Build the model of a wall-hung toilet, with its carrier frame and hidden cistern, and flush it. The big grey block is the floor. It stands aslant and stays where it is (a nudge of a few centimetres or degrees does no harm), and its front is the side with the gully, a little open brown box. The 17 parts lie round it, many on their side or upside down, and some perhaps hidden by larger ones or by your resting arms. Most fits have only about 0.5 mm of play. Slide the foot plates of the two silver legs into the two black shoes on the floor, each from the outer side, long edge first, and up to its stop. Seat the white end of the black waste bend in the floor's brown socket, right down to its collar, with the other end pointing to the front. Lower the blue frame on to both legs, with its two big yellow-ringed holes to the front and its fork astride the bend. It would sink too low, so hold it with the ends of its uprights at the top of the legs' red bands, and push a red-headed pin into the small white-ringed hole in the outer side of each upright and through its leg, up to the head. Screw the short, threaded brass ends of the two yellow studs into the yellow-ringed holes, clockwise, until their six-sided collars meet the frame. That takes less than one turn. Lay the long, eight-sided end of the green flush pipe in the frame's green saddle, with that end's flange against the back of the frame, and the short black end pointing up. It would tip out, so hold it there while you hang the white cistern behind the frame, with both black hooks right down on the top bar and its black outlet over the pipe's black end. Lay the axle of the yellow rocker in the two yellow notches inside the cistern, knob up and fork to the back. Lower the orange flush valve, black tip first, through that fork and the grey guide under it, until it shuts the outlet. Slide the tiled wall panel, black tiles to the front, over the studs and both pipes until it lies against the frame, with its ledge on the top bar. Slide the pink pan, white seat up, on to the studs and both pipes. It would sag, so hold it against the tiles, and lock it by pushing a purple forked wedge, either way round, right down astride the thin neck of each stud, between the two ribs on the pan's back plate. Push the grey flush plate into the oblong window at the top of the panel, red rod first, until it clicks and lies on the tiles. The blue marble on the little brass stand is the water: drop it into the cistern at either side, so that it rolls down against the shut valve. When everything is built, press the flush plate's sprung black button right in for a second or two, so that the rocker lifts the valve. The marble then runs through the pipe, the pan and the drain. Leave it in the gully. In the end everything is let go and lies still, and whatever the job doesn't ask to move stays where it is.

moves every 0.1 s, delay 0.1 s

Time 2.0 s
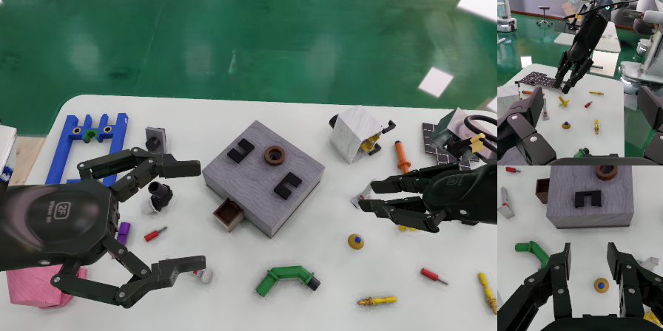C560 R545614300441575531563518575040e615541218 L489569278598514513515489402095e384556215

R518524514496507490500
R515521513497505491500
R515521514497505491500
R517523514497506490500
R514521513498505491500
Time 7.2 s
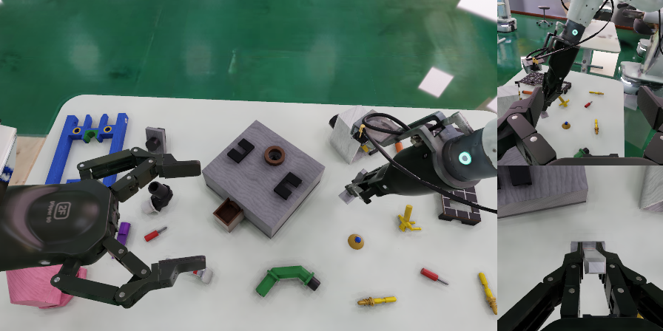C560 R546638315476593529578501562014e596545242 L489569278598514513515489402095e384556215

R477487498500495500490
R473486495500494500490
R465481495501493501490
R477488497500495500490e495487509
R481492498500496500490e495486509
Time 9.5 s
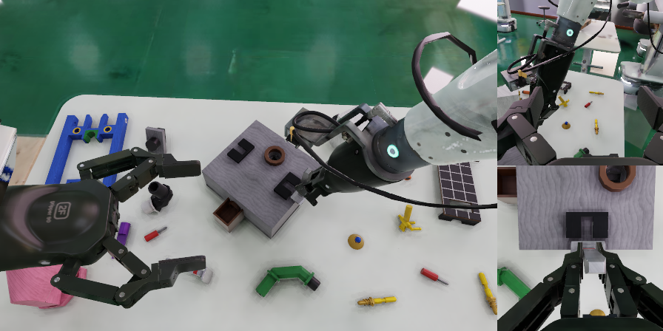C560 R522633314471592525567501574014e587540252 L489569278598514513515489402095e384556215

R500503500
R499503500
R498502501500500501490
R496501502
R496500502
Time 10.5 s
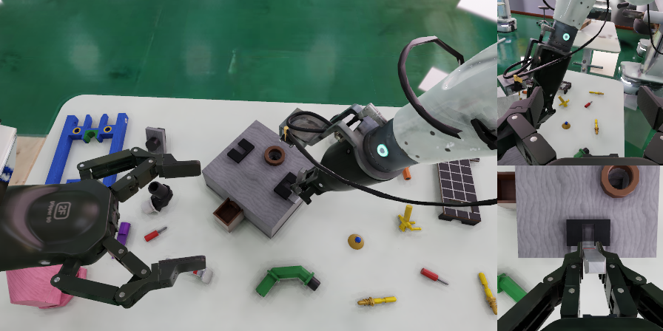C560 R520635315471592525567501574014e584541253 L489569278598514513515489402095e384556215

R493499504
R493498504
R493499504
R494499504
R495499503
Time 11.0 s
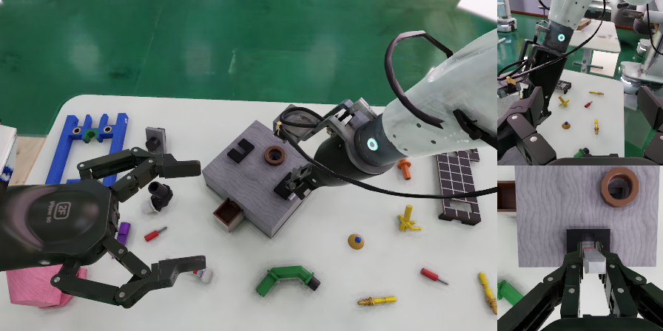C560 R518635317471592525567501574014e582540254 L489569278598514513515489402095e384556215

R495498503
R495498503
R496499503
R496499502
R497499502
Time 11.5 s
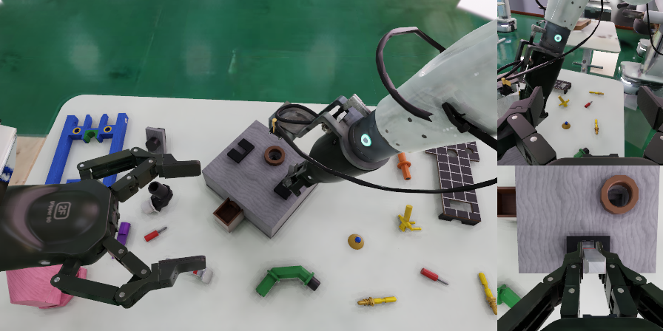C560 R516635318471592525567501574014e580540255 L489569278598514513515489402095e384556215

R497499502
R496499502
R500500500
hold
hold
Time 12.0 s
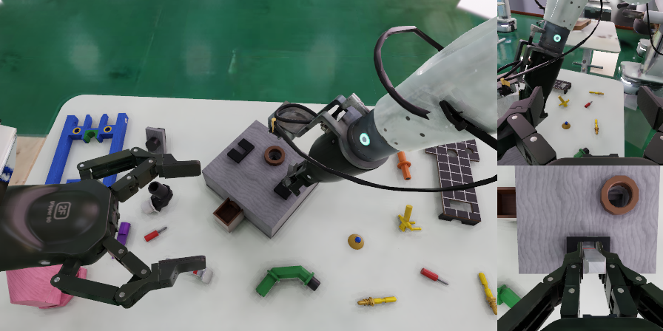C560 R516635319471592525567501574014e580540255 L489569278598514513515489402095e384556215

hold
hold
R499500500500500500517 L499505500495500501460
R499500500500500500517 L497509500491499502460
R503488497500500500514 L495514501487499504460
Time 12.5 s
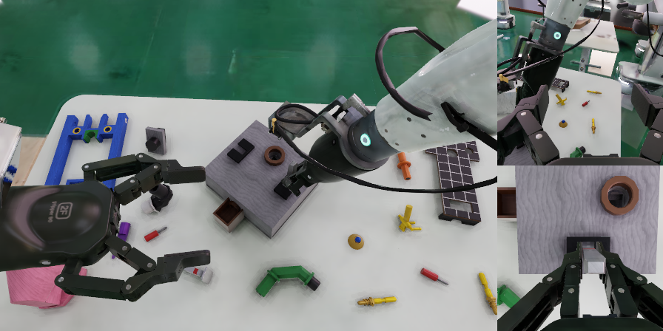C560 R516635319471592525567501574020e580540255 L489570277598515513515484403076e384555216

R507477494 L493518502483499505474
R511469494 L493518503483498505486
R512468494 L493517503483497505494e495485508
R517468493499504500500 L493519502483497505500e495484508
R521468492498506502500e520474494 L492516505483496505500
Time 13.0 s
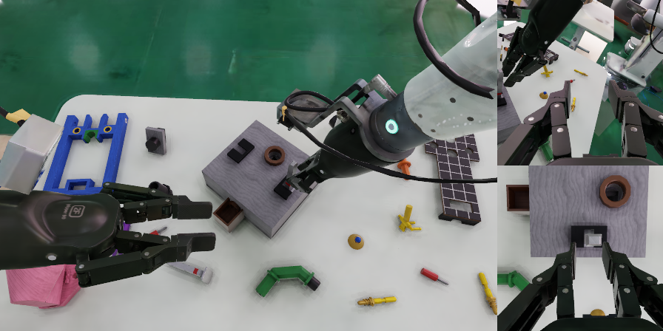C560 R519623315471592525567502574029e585534254 L486580277596527509521455413041e383551220

R529477494497511504500e527479487 L492516505483496505500
R536485497496517506500 L493518503484496505500
R538491496495519506500 L494518502484496505500
R538492494494519506500 L494518501483496506500
R537493493494518506500 L494518502483495506500e500487511
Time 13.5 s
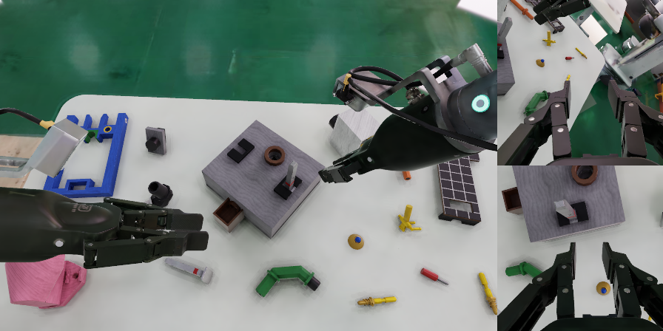C560 R533615312468591525582513555029e597527248 L483590278592538506532432434041e383547224

R538493494494519507500 L495517503484495506500e500487510
R537492494494519507500e524489477 L493515505485494506500
R538492493494518506500e522487478 L493515505485494506500
R537489497495518507500 L494518502484493506500
R536490497494519507500 L495518502485493506500
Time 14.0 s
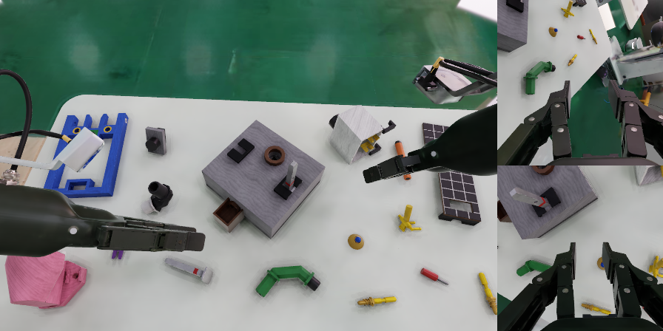C560 R551611308466590526593528525029e607524238 L479599278587549502546420462041e384542229

R536491494493519507500 L495519502485493506500
R535490494494518507500 L495518502485493506500
R522494496497511504500 L495518502485493507500e504490511
R508498498499504501500 L495518502485492507500e504489511
Re502492498 L495515505486491507500
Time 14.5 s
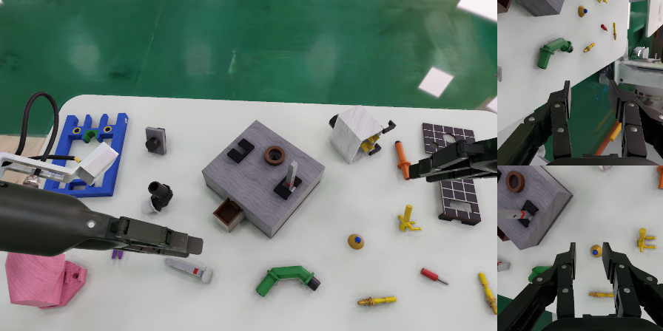C560 R565608306464589527593538498029e612523231 L476610278580559498559420493041e386540234

Re502491498 L495516504486491507500
R500495503 L494518503486491507500
R500496502 L495518503487491507500
R501501498 L495518502487490507500
L495518502487490507500
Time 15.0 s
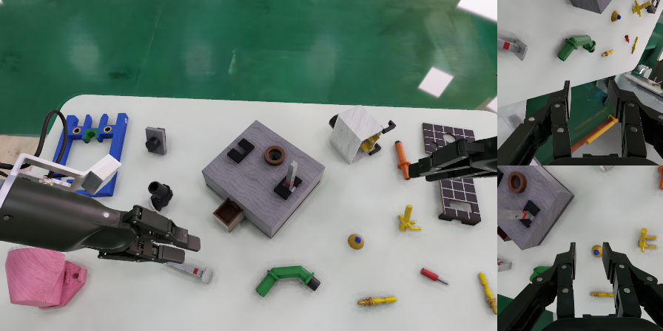C560 R565608306464589527592538498029e613521230 L473618279573568495567430525041e389538239

L494519502487490508500
L495519502487490508500
L495518503488490508500
Re501493499 L495518502488489508500e508493511
Re501492498 L496518502489489508500e508493511
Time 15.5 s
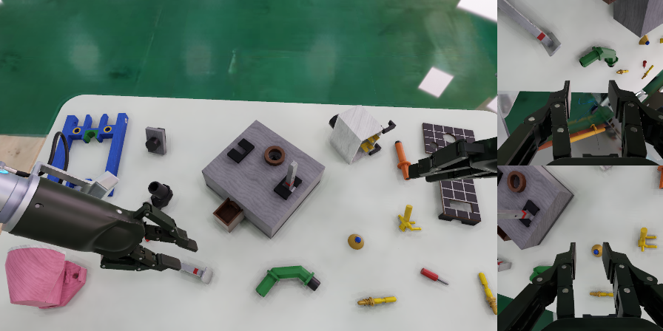C560 R565608306464589527592538497029e613520230 L470628279564576490568450554041e392537244

R500497502 L496516505489488508500
L496517504489488508500
R501502498 L495519502490488509500
R500502499 L495519502490488509500
L495518502490488509500
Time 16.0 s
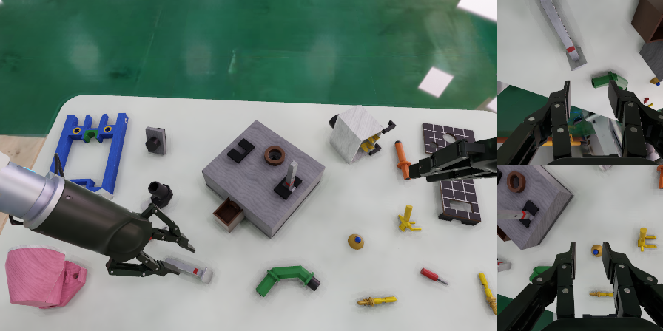C560 R565608306464589527592538497029e613519230 L467638280554583487558474577041e397535248

L498511502494494505500
L499509502496495504500
L497511501494492505500
L497512500495493506500
L499507500497496503500
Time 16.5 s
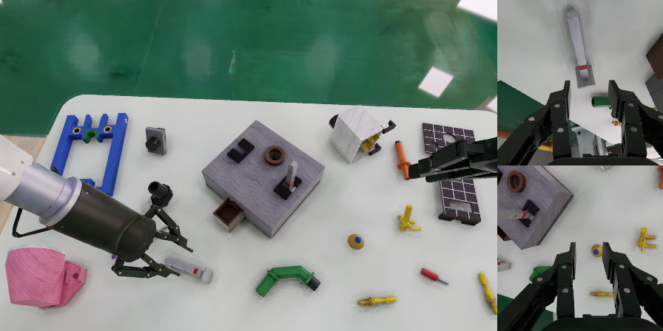C560 R565608306464589527592538497029e613518230 L465644281548587485546490588041e402536252

Re500494499 L500505501498497502500
Re501494499 L498506501497495503500
R500497502 L498507499497495504500
L497507500497495504500
R501502498 L498507501497496504500
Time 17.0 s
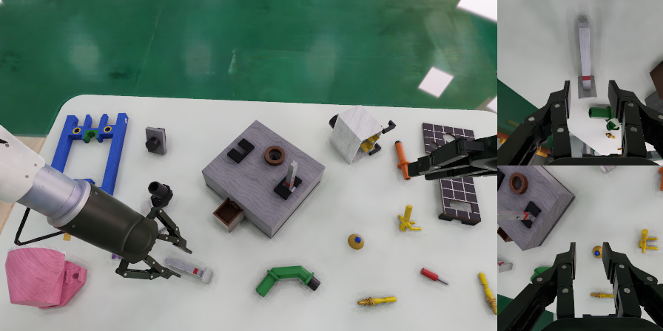C560 R565607307464589528592538498029e613517230 L464648281544588484539497592041e404536253

L499505502498497503500
L501502501
hold
hold
hold
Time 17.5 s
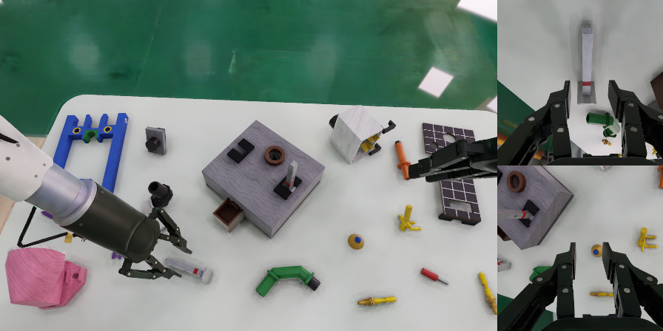C560 R565608306464589527592538497029e613517230 L464649281542589483536501593041e405537255

L502508498
L505514496
L505513494
L504511495500501501500
L504511496
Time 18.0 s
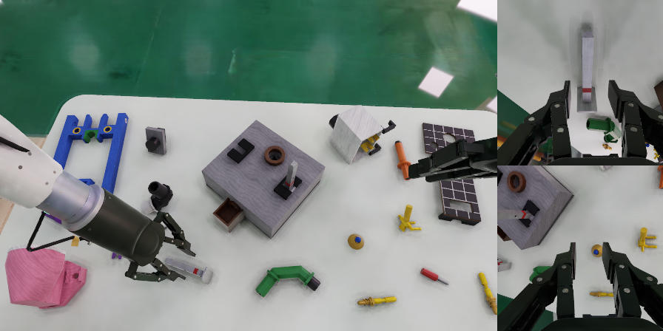C560 R565608306464589527592538497029e613517230 L465653281541590484536500593041e406539254

L505510496
L503508496
L502507497
L502507497
L503508497
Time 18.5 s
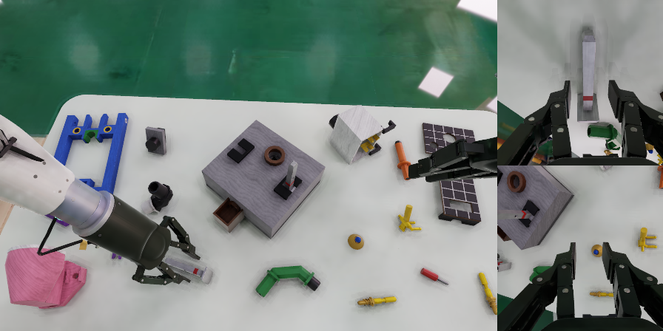C560 R565608306464589527592538497029e613517230 L467657280541590484536500593041e407540255

L503508497e504499503
L502506497e503497503
L503500501500500500460
L503498502500500500460
L502499500500500500472
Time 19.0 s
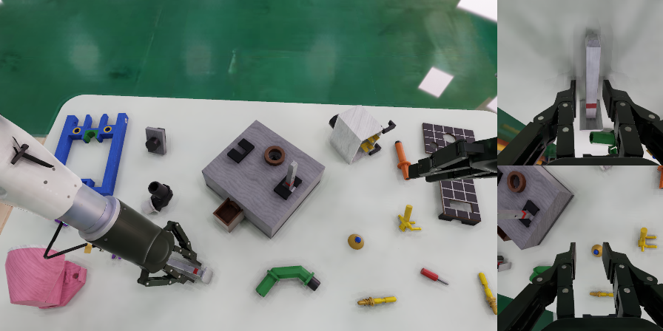C560 R565608306464589527592538497029e613517230 L467659279540590484536501593020e408540255

L501500500500500499490
L500500500500500499490
L500500499500499500490
hold
hold
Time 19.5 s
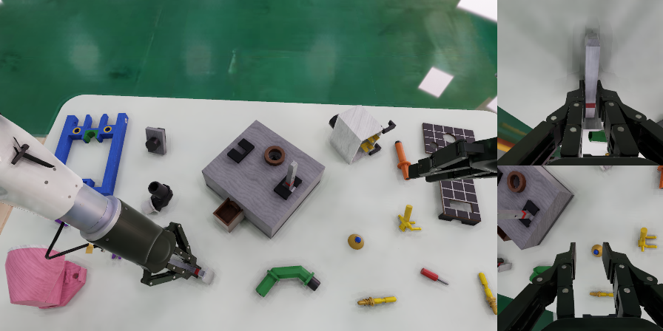C560 R565608306464589527592538497029e613517230 L468659279541590484536501593011e408540255

L498500501
hold
hold
hold
hold
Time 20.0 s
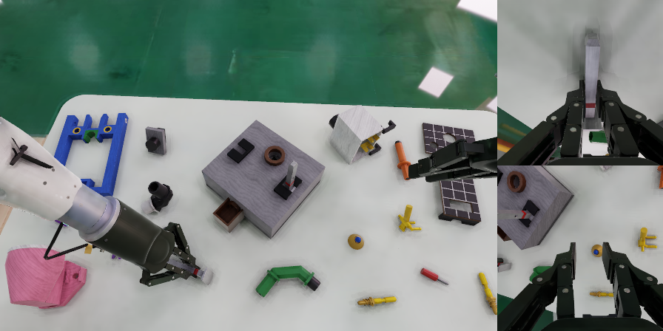C560 R565608306464589527592538497029e613517230 L468659279541590484536500593011e408540255

hold
L500487501
L500474501
L501466509505504497490
L501466515510508495490
L502471520513510495490
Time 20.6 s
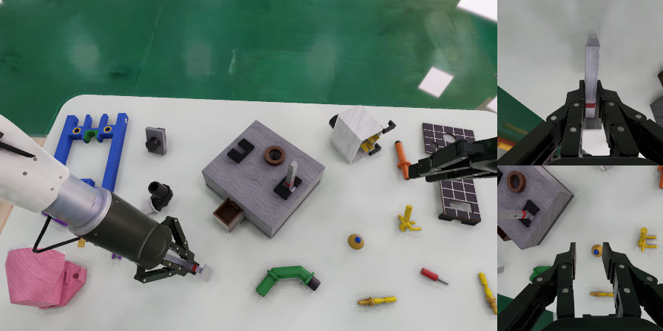C560 R565608306464589527592538497029e613517230 L469649280542590486540496592011e404535254

L502476523515511494490
L503478523515511494490
L502479521515509495490e484491488
L504479521516510495490
L503478521516510495490
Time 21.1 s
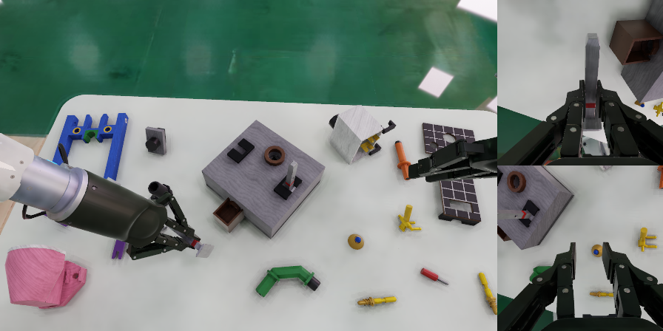C560 R565608306464589527592538497029e613517230 L471638290549587500556469577011e396530249

L503480521516510496490
L503482520516510497490
L503485520516509497490
L504487520516509498490
L503490518516509499490
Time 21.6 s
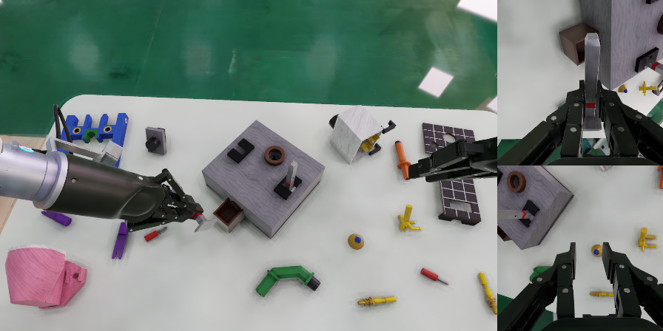C560 R565608306464589527592538497029e613517230 L473628300556581515566445552011e390529243

L504490518516509498490
L503493519516508499490
L503495518516508499490
L504495518517509500490
L504496517516507500490
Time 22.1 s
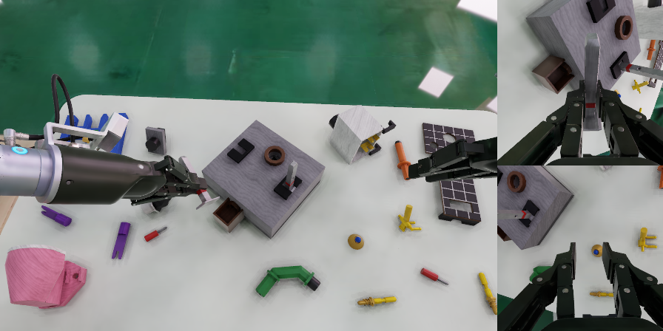C560 R565608306464589527592538497029e613517230 L475623311561574529571433520011e386533238

L505496517517507501490
L504496517517507501490
L503496517517507502490
L504496517516506502490
L505497517517506503490
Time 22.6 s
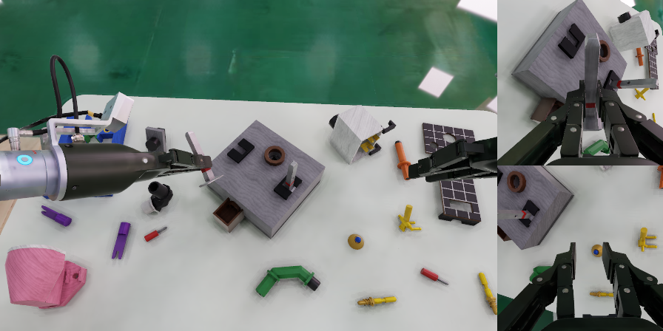C560 R565608306464589527592538497029e613517230 L477620321564564542574434488011e385539234

L505498517517506503490
L507501515517506503490
L507504516516505503490
L507507515516505503490
L508508515516505503490
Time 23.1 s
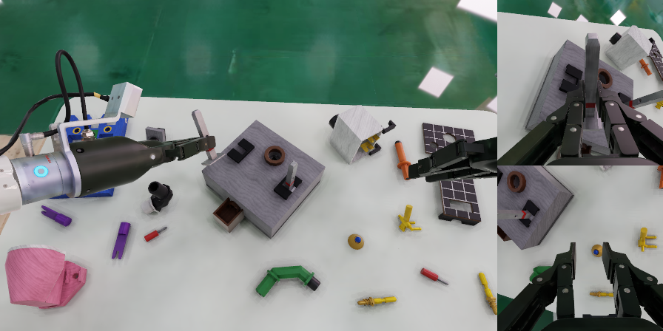C560 R565608306464589527592538497029e613517230 L478618331565552555575449458011e387548230

L508512513515504504490
L510513513516503504490
L510512514516503504490
L511514513515503504490
L513512513515503504490
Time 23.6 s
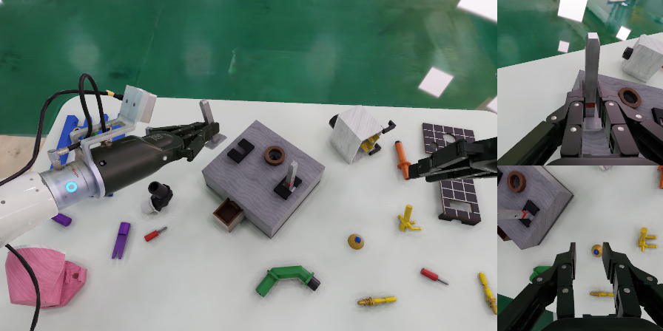C560 R565608306464589527592538497029e613517230 L479622342565539566576475440011e396564226

L514511513515502504490
L515513510513501503490
L514513507510501502490
L513510503507501501490
L511507500503500499490
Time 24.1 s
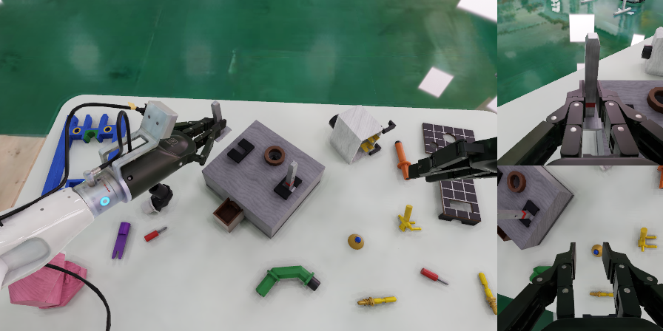C560 R565608306464589527592538497029e613517230 L482627349563528572575500434011e411577225

L509507497
L506507497
L504507497
L504506497
L505506497
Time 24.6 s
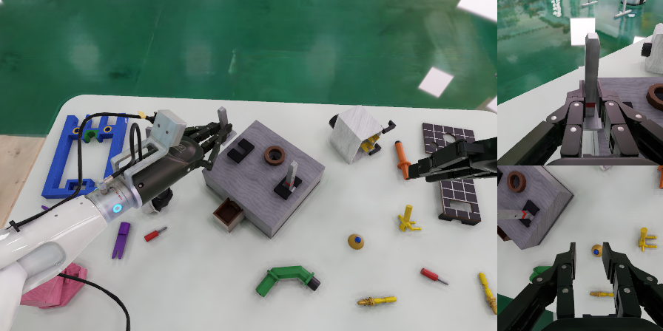C560 R565608306464589527592538497029e613517230 L485631348563527573575500434011e416580225

L504504498
L503502499
hold
hold
hold
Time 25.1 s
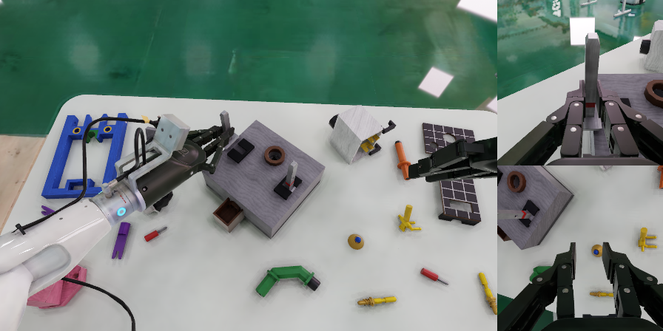C560 R565608306464589527592538497029e613517230 L486633348563527573575500434011e417580225

hold
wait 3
L500503500500501501490
L500506500
L501505500500501501490
L503503499499500501490
